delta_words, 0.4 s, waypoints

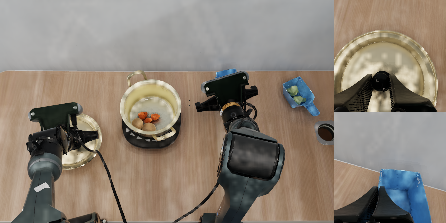R 147 907 523, -13 51 85, 96 -16 24, 1. L -257 898 363, -9 88 46, 98 0 18, 22. Camera 976, 0 90 44, 100 0 0

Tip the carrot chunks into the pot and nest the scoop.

R left 1 down 3 near 3 tipleft 1 open 19 L right 0 tipaway 0 close 22
